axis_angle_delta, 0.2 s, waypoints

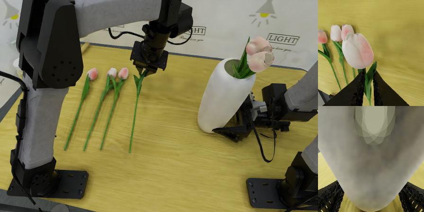R 204 -147 40, 4 100 -6, 100 -4 -1, 87. L 330 80 94, 10 32 -94, -7 -94 -32, 15. Camera -90 -1 544, 55 5 -84, 5 -100 -3

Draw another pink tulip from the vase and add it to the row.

right position: 0.0 0.0 0.3; rotation: 0.96 -0.20 0.18 1.1; gripper: 8.1
left position: 0.2 1.3 -5.6; rotation: 0.98 0.17 0.02 5.3; gripper: 0.0
